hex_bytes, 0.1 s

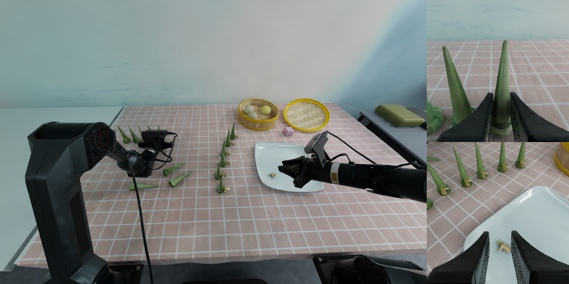R 243 414 280, -56 60 57, 71 1 70, 23. L -249 475 490, 1 22 98, 100 1 -1, 17. Camera 515, 0 72 69, 100 0 0

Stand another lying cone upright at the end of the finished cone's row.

800800800800800800C36800800800800800800FFF
